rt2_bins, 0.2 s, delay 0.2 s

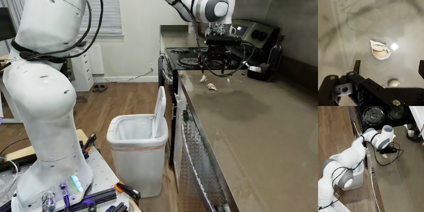R 690 -16 80, -1 0 -100, -72 69 0, 88. Camera -26 -489 351, 56 68 -48, 77 -63 0

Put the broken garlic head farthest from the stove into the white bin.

0 128 128 128 128 128 127 0
